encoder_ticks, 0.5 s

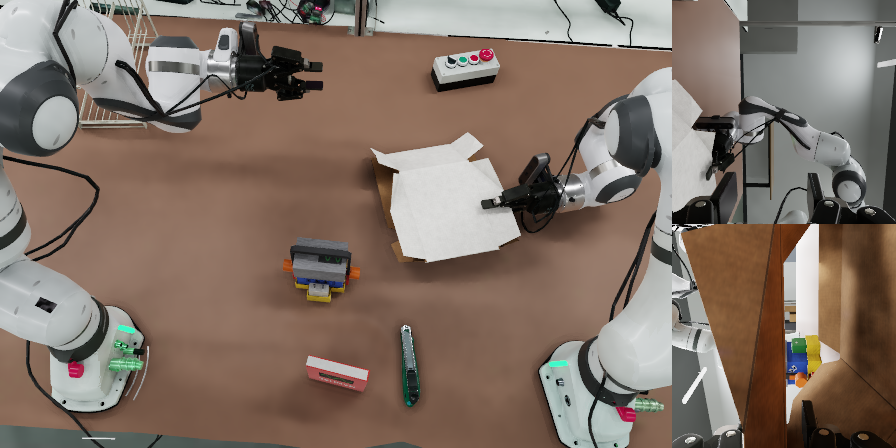R joints 13 45 -21 -127 75 73 -84, 356 -316 86, -27 96 0, 0 0 -100, 35. L joints -21 20 0 -120 -106 102 51, 526 87 305, 2 -100 0, 1 0 100, 53. Camera -200 1 1110, 43 3 -90, 8 -100 1
2195,2556,1806,600,2904,2883,1088,35,1806,2279,2048,682,840,3211,2634,53

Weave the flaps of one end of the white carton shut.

2192,2566,1810,605,2905,2881,1080,0,1806,2279,2048,682,840,3211,2634,54
